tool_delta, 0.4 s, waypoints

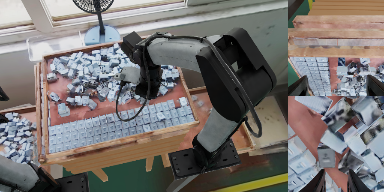R 21 690 372, -1 100 2, 27 -2 96, 28. L -390 599 271, 34 94 8, -25 1 97, 68. Camera 737, 1 88 47, 100 -1 0

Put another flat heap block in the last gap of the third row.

R505491503502503498501 L500500500500500500501
